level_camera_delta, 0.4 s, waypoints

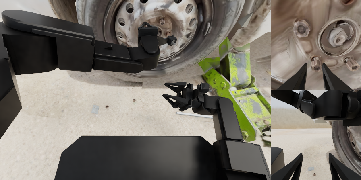R 122 406 234, -93 -26 25, 26 0 97, 49. L 41 300 467, -6 3 100, 1 100 -3, 29. Base. Camera 761, 0 87 50, 100 0 0

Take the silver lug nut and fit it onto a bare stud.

R500500500500500500501 L499489494503499498521 B500500501
